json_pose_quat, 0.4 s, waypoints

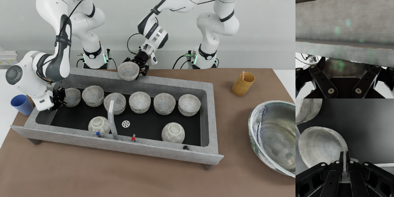R 488 -470 72, -28 12 -95, 87 -39 -31, 7. L 348 -127 135, 87 -48 -10, 48 88 -2, 86. Camera 1046 -44 895, -58 2 -81, 1 100 2
{"right": {"position": [0.488, -0.470, 0.072], "rotation": [0.129, -0.828, -0.539, 0.087], "gripper": 0.007}, "left": {"position": [0.348, -0.127, 0.135], "rotation": [0.648, 0.179, 0.720, -0.171], "gripper": 0.086}}

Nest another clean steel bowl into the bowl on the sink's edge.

{"right": {"position": [0.489, -0.469, 0.104], "rotation": [0.128, -0.826, -0.542, 0.087], "gripper": 0.000}, "left": {"rotation": [0.647, 0.179, 0.721, -0.171], "gripper": 0.082}}
